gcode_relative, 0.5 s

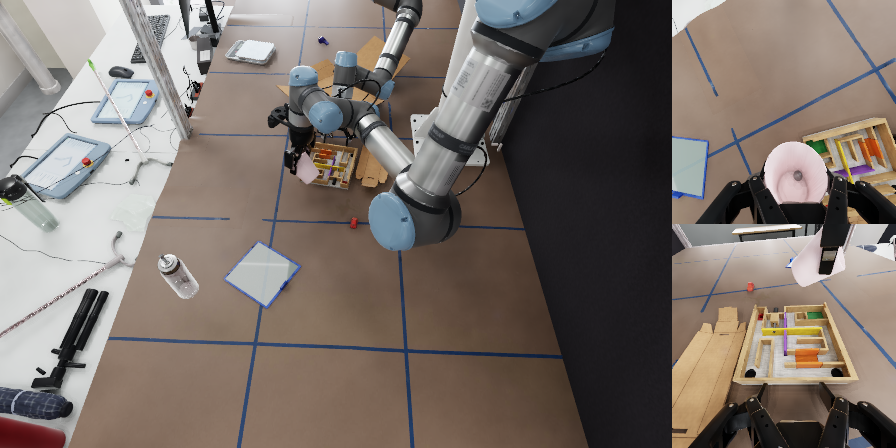R 414 62 13, 11 58 -81, 98 -18 0, 79. L 522 250 107, 11 9 -99, -46 -88 -13, 75. Camera 372 1111 1020, 2 -57 -82, -100 -3 -1

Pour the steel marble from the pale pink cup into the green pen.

T1 G91 G1 X0.0 Y0.0 Z0.0 A0.0 B0.0 C0.0 S79.7
T2 G91 G1 X-20.7 Y-4.9 Z7.7 A-1.8 B2.2 C-4.9 S35.3
